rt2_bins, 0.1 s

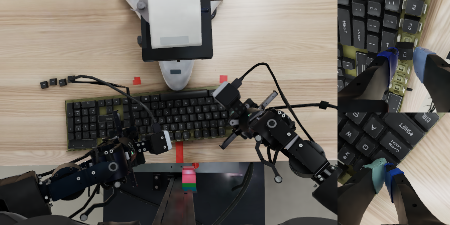R 198 -134 39, 20 18 -96, 70 -71 2, 0. L 138 107 58, 18 -8 -98, -96 -22 -16, 16. Camera 147 -7 853, 7 4 -100, -1 -100 -4

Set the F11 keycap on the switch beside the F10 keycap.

0 128 128 128 128 128 128 255 126 128 126 129 135 123 228
